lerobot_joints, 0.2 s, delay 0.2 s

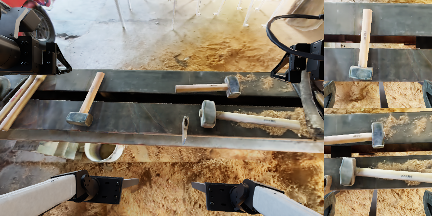R joints -14 76 97 -84 -7 -11, 270 -294 306, 47 1 -88, -1 -100 -2, 98. L joints 14 78 97 -83 6 10, 279 300 295, 44 0 -90, 3 -100 1, 98. Camera 51 -6 549, 45 4 -89, 5 -100 -2
{"right_j1.pos": -13.7, "right_j2.pos": 76.1, "right_j3.pos": 97.4, "right_j4.pos": -84.1, "right_j5.pos": -7.1, "right_j6.pos": -10.7, "right_grip.pos": 100, "left_j1.pos": 13.8, "left_j2.pos": 78.3, "left_j3.pos": 97.3, "left_j4.pos": -83.3, "left_j5.pos": 5.9, "left_j6.pos": 10.5, "left_grip.pos": 100}

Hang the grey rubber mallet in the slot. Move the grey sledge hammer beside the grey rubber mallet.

{"right_j1.pos": -13.0, "right_j2.pos": 79.0, "right_j3.pos": 96.7, "right_j4.pos": -82.1, "right_j5.pos": -6.5, "right_j6.pos": -10.7, "right_grip.pos": 81, "left_j1.pos": 13.1, "left_j2.pos": 78.8, "left_j3.pos": 95.0, "left_j4.pos": -82.2, "left_j5.pos": 4.5, "left_j6.pos": 4.3, "left_grip.pos": 82}
